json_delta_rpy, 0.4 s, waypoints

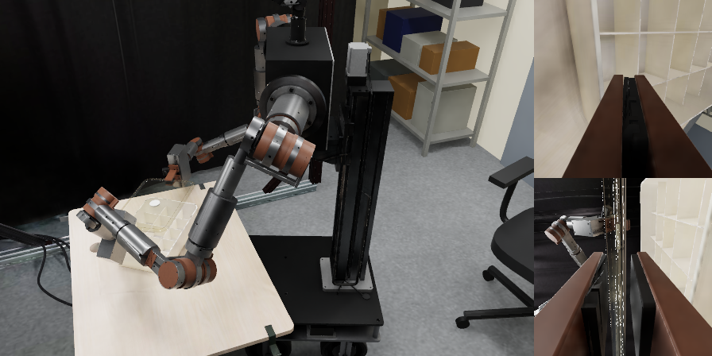R 520 -92 134, 19 98 -1, -7 1 -100, 10. L 578 243 122, -14 -56 -82, -21 -79 58, 0. Base. Camera 134 1371 1153, 2 -83 -56, -100 -2 0

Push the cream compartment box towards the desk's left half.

{"right": {"position": {"x": 2.9, "y": -14.6, "z": 16.5}, "rotation": {"roll": 1.9, "pitch": 9.8, "yaw": 1.1}, "grip": 0.00}, "left": {"position": {"x": -0.1, "y": -1.4, "z": -0.1}}}
